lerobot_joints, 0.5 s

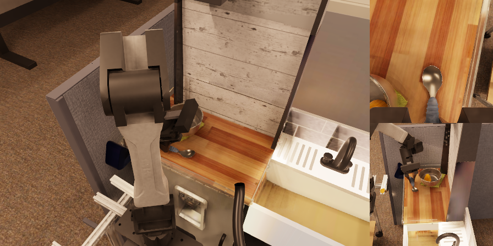R joints 37 97 53 -53 26 117, 231 127 17, 17 -41 -89, -97 -22 -8, 17. Camera -192 -183 640, 61 35 -71, 50 -87 0
{"j1.pos": 37.3, "j2.pos": 97.2, "j3.pos": 53.4, "j4.pos": -53.5, "j5.pos": 25.6, "j6.pos": 117.0, "grip.pos": 23}

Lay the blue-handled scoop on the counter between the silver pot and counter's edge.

{"j1.pos": 38.1, "j2.pos": 94.6, "j3.pos": 58.3, "j4.pos": -61.6, "j5.pos": 25.5, "j6.pos": 118.0, "grip.pos": 44}
